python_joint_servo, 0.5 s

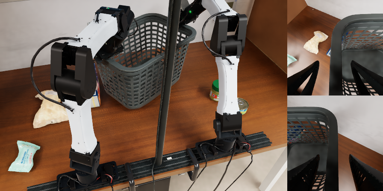R joints -7 123 127 -57 -26 -29, 545 -242 270, 60 36 -71, 51 -86 -1, 71. L joints -34 97 97 -72 -36 -57, 359 134 271, 54 34 -77, 51 -86 -3, 71. Camera -440 169 791, 71 -18 -68, -25 -97 0
right.servo_j([-0.119, 2.139, 2.213, -0.996, -0.445, -0.505])
right.gripper.move(0.071)
left.servo_j([-0.596, 1.688, 1.698, -1.258, -0.623, -1.004])
left.gripper.move(0.071)

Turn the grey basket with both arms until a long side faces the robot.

right.servo_j([-0.119, 2.141, 2.218, -1.001, -0.449, -0.504])
right.gripper.move(0.006)
left.servo_j([-0.593, 1.689, 1.703, -1.259, -0.616, -1.003])
left.gripper.move(0.007)
